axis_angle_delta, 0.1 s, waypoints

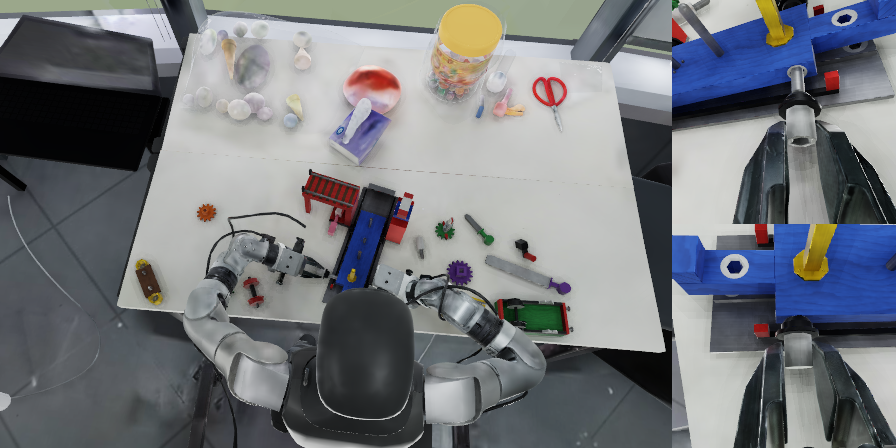R 218 -38 26, 17 68 -71, 97 -24 0, 15. L 249 87 25, -8 -87 -48, -93 24 -29, 14. Camera -41 37 993, 39 2 -92, 9 -100 2

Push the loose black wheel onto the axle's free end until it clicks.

right position: 0.0 0.0 0.0; rotation: -0.62 0.10 0.78 0.2; gripper: 0.1
left position: -0.3 -0.9 0.1; rotation: 0.61 -0.64 -0.48 0.4; gripper: 0.0
